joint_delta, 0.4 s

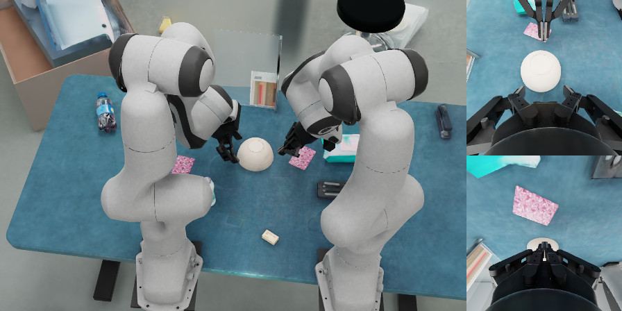R joints 31 7 -9 -153 80 150 -4, 366 -59 57, 3 52 -86, -100 6 1, 1. L joints 5 11 -23 -152 -67 154 93, 372 83 41, -3 -47 -88, -100 4 1, 85. Camera -701 26 1492, 58 4 -81, 6 -100 0

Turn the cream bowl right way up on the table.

R500577510545561506433499 L496573495538468543542501
